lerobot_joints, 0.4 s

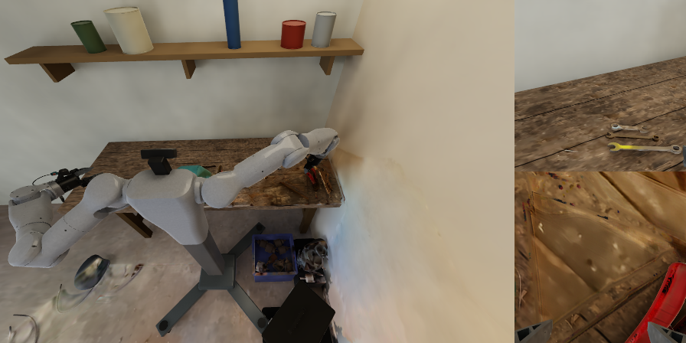R joints -134 30 71 -49 74 -6 69, 317 -624 113, 8 15 -99, 70 -71 -5, 45. L joints 156 -46 -160 -91 -59 4 -72, 248 505 215, 84 -47 -26, -48 -88 3, 83. Camera -399 -332 942, 65 0 -76, -1 -100 -2
{"right_j1.pos": -134.3, "right_j2.pos": 30.1, "right_j3.pos": 71.2, "right_j4.pos": -49.3, "right_j5.pos": 74.2, "right_j6.pos": -6.3, "right_j7.pos": 69.2, "right_grip.pos": 55, "left_j1.pos": 155.8, "left_j2.pos": -46.4, "left_j3.pos": -160.2, "left_j4.pos": -90.7, "left_j5.pos": -59.2, "left_j6.pos": 3.8, "left_j7.pos": -72.2, "left_grip.pos": 100}

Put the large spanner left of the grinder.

{"right_j1.pos": -139.8, "right_j2.pos": 39.2, "right_j3.pos": 80.7, "right_j4.pos": -56.4, "right_j5.pos": 68.7, "right_j6.pos": -24.9, "right_j7.pos": 71.6, "right_grip.pos": 43, "left_j1.pos": 155.8, "left_j2.pos": -46.4, "left_j3.pos": -160.2, "left_j4.pos": -90.7, "left_j5.pos": -59.2, "left_j6.pos": 3.8, "left_j7.pos": -72.2, "left_grip.pos": 100}
